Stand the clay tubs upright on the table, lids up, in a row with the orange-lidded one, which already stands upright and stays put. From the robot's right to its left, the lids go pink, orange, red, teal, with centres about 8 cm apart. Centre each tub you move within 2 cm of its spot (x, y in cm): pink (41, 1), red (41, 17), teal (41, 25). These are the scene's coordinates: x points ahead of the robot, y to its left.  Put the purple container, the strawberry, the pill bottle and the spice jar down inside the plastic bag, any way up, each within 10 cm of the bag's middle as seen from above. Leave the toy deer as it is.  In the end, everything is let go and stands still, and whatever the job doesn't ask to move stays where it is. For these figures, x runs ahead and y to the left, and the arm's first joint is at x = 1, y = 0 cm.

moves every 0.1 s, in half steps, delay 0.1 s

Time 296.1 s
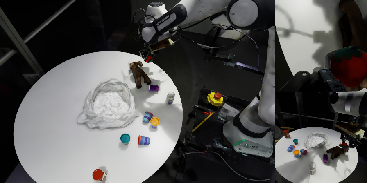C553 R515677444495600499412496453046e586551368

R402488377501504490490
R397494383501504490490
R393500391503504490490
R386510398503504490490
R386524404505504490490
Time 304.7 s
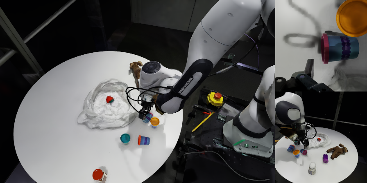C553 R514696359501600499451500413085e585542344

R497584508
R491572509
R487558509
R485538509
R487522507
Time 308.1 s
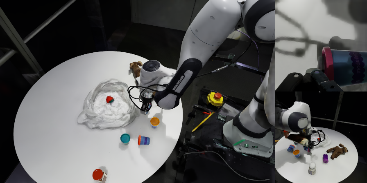C553 R513703371499600501468500405059e581547351

R521534518496480496490
R510540499496488498490
R499540494496492500490
R494530498498494502490
R494518499498494502490
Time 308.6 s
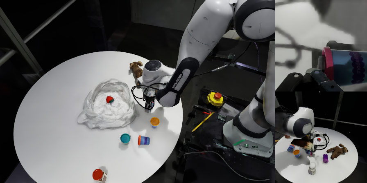C553 R517709375501600500476500403059e579550355

R494506501
R496498504
R496492504
R498490504
R500490502
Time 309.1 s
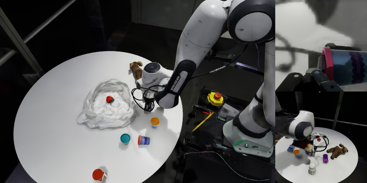C553 R517712375501600500476500403059e577552356

R500490502
R500490502
R500490502
R500490502
R500490502
R500492502
R500492500
R500492498
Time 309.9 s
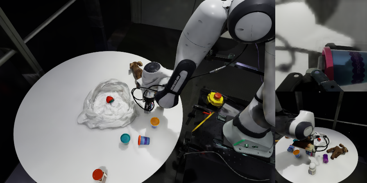C553 R517712376501600500478500402059e577552357

R500492496
R501492494
R500492496
R500492498
R502492498
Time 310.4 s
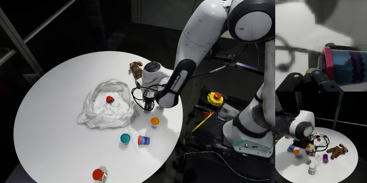C553 R516711375500600500479500402059e577552357

R502494498
R502492498500500500522
R502492498500500500522
R502490498500500500522
R502490498500500500515
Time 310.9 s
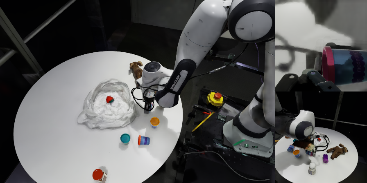C553 R516711376500600500479500402071e577552357

R504480496500500500505
R506470497
R509442507498504496500
R517416515499508494500
R524418522494534479500
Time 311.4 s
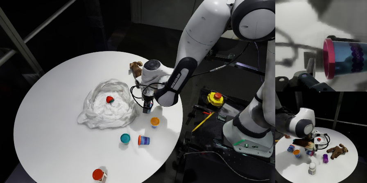C553 R515707377499600500478500402081e579550356

R526428524489556469500
R522446520481576460500
R512464519475584460500
R508480521469588459500
R506492525465590461500
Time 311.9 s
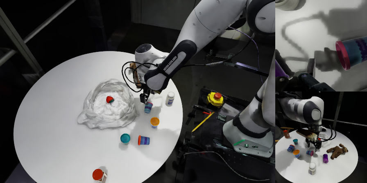C553 R519695382516598490446500416081e585546356

R504502526461592465500
R500508528457592466500
R496508526452592472500
R494508526450592476500
R490506525447590482500
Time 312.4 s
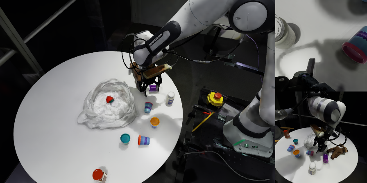C553 R522692389518588457410498457081e583552366

R490504525447590486500
R488506523449584490500
R488506521452576494500
R484522501462558495500
R478536478472542496500
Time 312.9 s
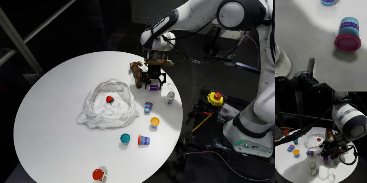C553 R523693396492571430400497508081e585559378

R475538464480524496500
R472534455486514495500
R477522464492508495500
R480514476496508496500
R483508487498508496500
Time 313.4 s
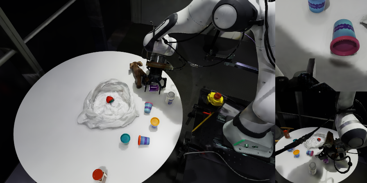C553 R522698392485565425402498518081e584563382

R485506489498508496500
R487506491496508496500
R487506491496508496500
R487506489496508496500
R487506489496508496500
R487506489496508496500
R487506489496508496500
R487506491496508496500
R491506491498506496500
R495506494
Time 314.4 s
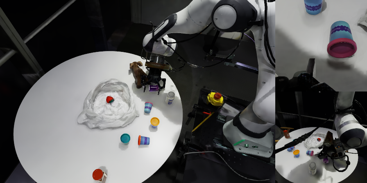C553 R521698391484564425402499520081e584563382

R496506496
R496506498
R498506498
R498506498
R500506500
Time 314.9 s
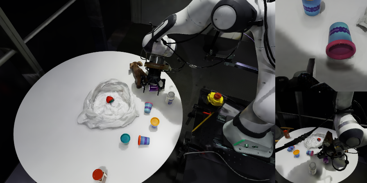C553 R520698391483564425402500521081e584564382

R500504500
R500504500
R500504500
R500504500
R500504500
R500504500
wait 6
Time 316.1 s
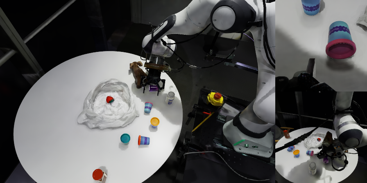C553 R520699391483565425402500522081e583564382

R499506490
R496514482
R493528461500502500500
R491542443500504500500
R491548435
R491546435
R493538445
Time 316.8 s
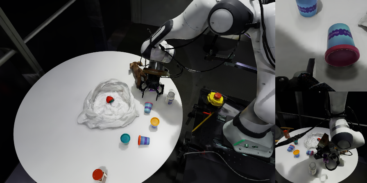C553 R518705384483565426403502524081e581565381

R494530457
R496516472499498506500
R498508482499498506500
R499502488499498506500
R499498492499498506500
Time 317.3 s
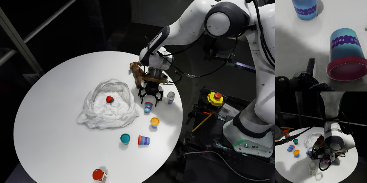C553 R517710378483565426403502525081e578568381

R499498490499498506500
R499498490499498506500
R499500490499496506460
R499500488499496506460
R499500490499496506460
R501500490499498506460
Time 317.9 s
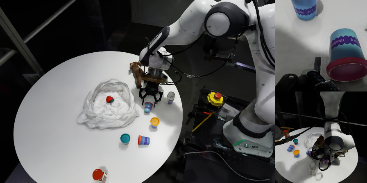C553 R517710378483565426403502525062e578568381

R501500492499498506460
R501500492500498504460
R501500492500498504460
R501500492500498504460
R501500492
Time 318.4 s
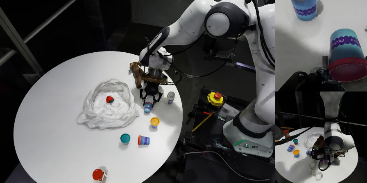C553 R517710378482565426403502525051e578568381

R501500492
R501500492
R501500494
R502500496
hold
hold
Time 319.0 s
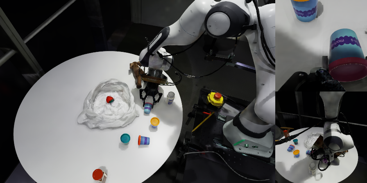C553 R516710377482564426403500524051e578567381

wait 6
R502486500
R502472500
R506456499512504497490
R508440499522508496490
R508434497539514489490
R511430491552520482490
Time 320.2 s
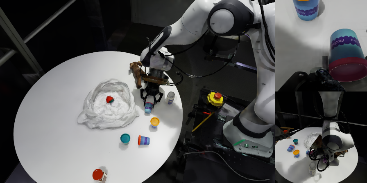C553 R517709377481569430403499525051e580564378

R515432483562524477490
R520434478564526475490
R526438478564526473490
R532444483562526473490
R533450489558524473490
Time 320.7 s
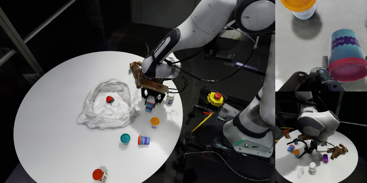C553 R519703376485592464408500539051e584548360

R531456493552524474490
R525460494546522478490
R520464496542522479490
R516468495540520479490
R514470497538520479490
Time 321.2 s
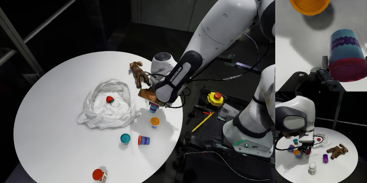C553 R526699374499600496413501550051e586542344

R512472497538520479490
R514472497538520475490
R516474499540522473490
R514474503543522471490
R507478511543520471490
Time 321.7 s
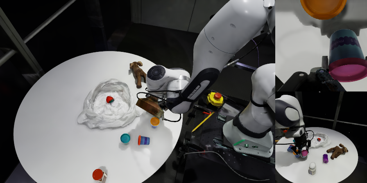C553 R531698370514597517419501559051e585541334

R501482516543518471490
R498490522540516473490
R496498524538514475490
R492512525532510481490
R490524525523506488490
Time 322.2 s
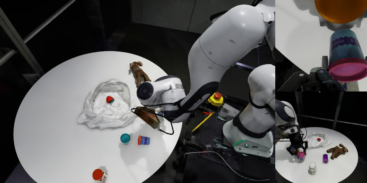C553 R536698367532590531426503567051e581544327

R484526527519502494490
R480526522514502495490
R474518518510500499490
R469512513508500501490
R469504511508502503490
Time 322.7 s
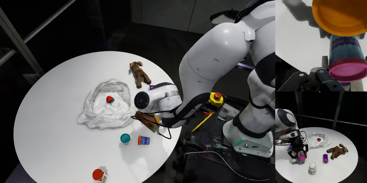C553 R538704369537586536427502568051e575549323

R469498511506502502490
R471498512506502502490
R471498512506502502490
R471498512506502502490
R471498512506502502490
R471498512506502502490
R471498512506502502490
R475498510
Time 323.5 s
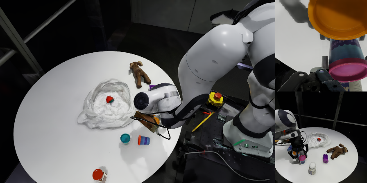C553 R537705369536586537427501568051e574550322

R483498509
R494498505
hold
hold
hold
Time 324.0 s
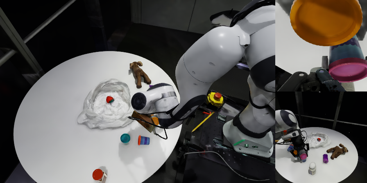C553 R534705370535585538427499569051e573551322

hold
hold
hold
hold
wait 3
R502496498500498498522
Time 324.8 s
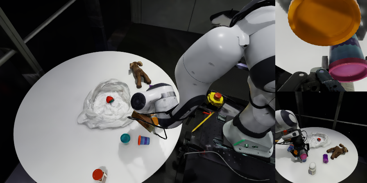C553 R534705370536585538428499569051e572551322

R500496498500498498522
R498494498500498500522
R496494498500498500515
R492486495500498500505
R489478491
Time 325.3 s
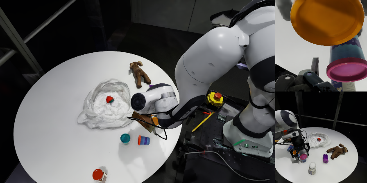C553 R535705370537585539427500569073e573551322

R478450496
R472424500
R471410534491516511500
R477404564480532522500
R488416595473548534500
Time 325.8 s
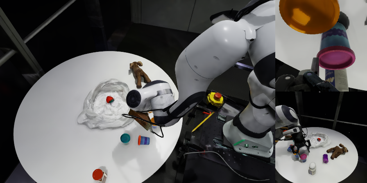C553 R530698372537585538430498571073e575549324

R499430608467558539500
R501444608466562545500
R497456602470562552500
R492466596477562554500
R492474594482560553500
